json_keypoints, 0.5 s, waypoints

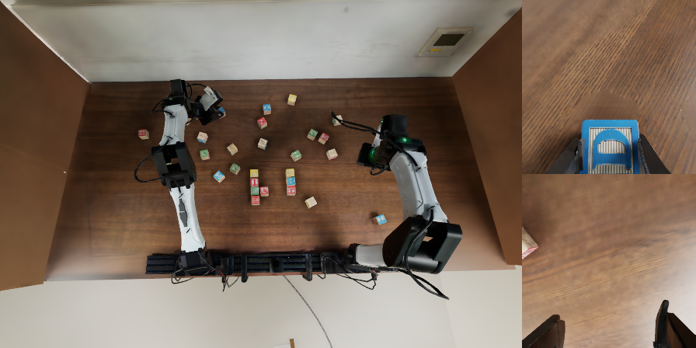R 331 -318 130, 22 -8 -97, -30 -95 1, 55. L 591 220 27, 36 -65 -67, -86 -51 4, 29. Camera 38 53 933, 30 0 -95, -1 -100 0
{"right": {"points": [304.3, -308.4, 246.4, 342.6, -282.1, 129.6, 320.0, -353.2, 130.1]}, "left": {"points": [547.9, 297.6, 107.3, 570.0, 207.3, 27.5, 612.1, 232.5, 25.7]}}

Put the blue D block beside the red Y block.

{"right": {"points": [304.4, -308.2, 246.3, 342.7, -281.8, 129.5, 320.1, -353.4, 130.0]}, "left": {"points": [547.5, 293.0, 173.9, 583.1, 210.1, 94.1, 600.3, 220.2, 93.8]}}
